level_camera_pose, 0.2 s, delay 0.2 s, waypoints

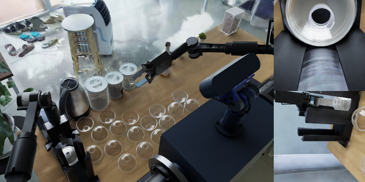R -8 809 785, -81 32 -49, 17 93 32, 83. L -329 991 539, -3 100 -1, -83 -3 -56, 82. Camera 1114, 0 74 67, 100 0 0
R498702446419532451517593532083 L418748385497600499417497444082

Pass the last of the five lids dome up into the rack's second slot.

R498702446419533451518593533084 L418744385498600500418498442084
